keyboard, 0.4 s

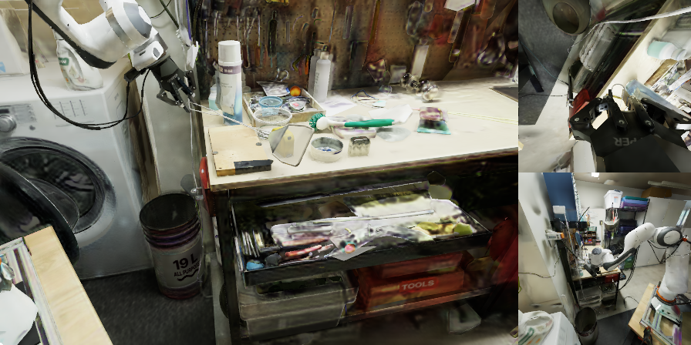R -217 341 919, 45 89 10, 62 -39 68, 28. Camera 416, 0 54 84, 100 1 0

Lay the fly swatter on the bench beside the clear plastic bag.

> x28
